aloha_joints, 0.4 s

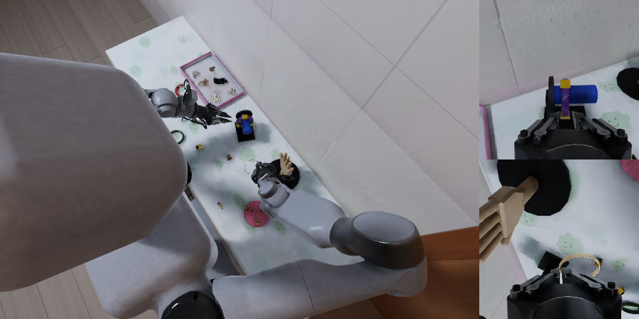R joints -144 -72 65 111 -112 0 -22, 381 99 138, 29 65 -71, -94 6 -33, 3. L joints 105 -29 -37 -111 -48 10 8, 401 334 128, 72 -33 -61, -42 -91 0, 19. Camera 107 -174 1105, 21 31 -93, 83 -56 0
[1.826, -0.502, -0.652, -1.930, -0.842, 0.174, 0.135, 0.22, -2.521, -1.251, 1.140, 1.939, -1.952, 0.003, -0.391, 0.04]

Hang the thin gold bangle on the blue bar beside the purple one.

[1.826, -0.502, -0.652, -1.930, -0.842, 0.174, 0.135, 0.21, -2.315, -1.106, 0.965, 2.061, -2.191, -0.186, -0.398, 0.00]
